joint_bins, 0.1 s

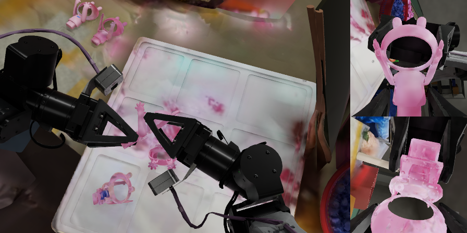R joints 42 119 61 66 -42 -105, 318 105 234, 10 99 11, -36 -7 93, 58. L joints -8 77 41 2 71 -43, 275 131 232, 13 -97 -19, -20 -21 96, 37. Camera 73 -49 814, 41 20 -89, 44 -90 0

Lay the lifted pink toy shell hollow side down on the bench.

128 128 128 128 128 128 130 128 128 129 127 128 128 59
